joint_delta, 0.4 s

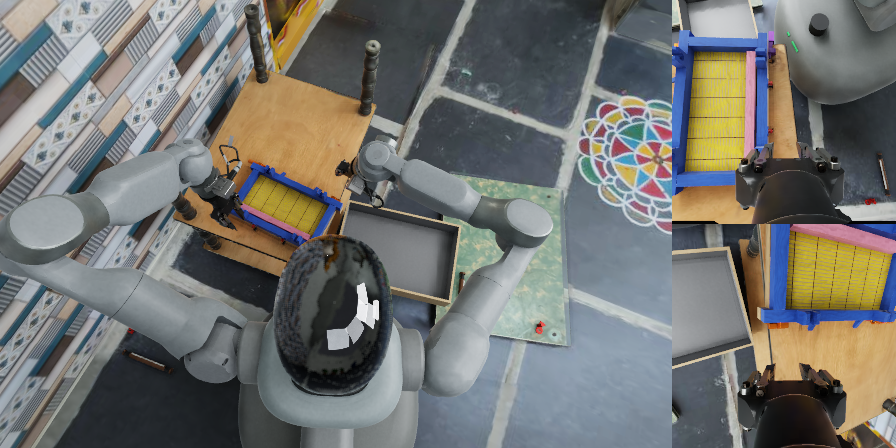R joints 28 58 -61 96 -16 3 -66, 542 13 430, 30 28 -91, 28 89 36, 38. L joints 87 41 -36 -110 -41 -4 58, 353 301 451, -10 -18 -98, -93 36 3, 37. Camera -41 0 1533, 36 2 -93, 9 -100 2

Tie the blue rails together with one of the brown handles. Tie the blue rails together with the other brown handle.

R485439481530477531520501 L466463563477556506509502
